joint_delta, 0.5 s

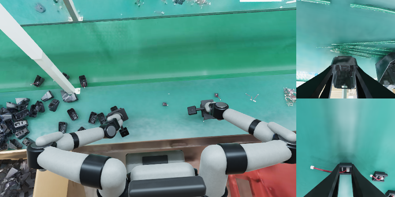R joints -45 74 -74 -116 -9 32 -48, 332 -280 22, 1 -1 -100, 100 4 1, 19. L joints -58 62 -101 -117 -73 18 -52, 355 211 32, 48 19 -86, -39 92 -1, 34. Camera 39 36 1120, 34 0 -94, -5 -100 -1

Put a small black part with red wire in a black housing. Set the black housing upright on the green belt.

R456534498460518503464493 L448536501450524470481495
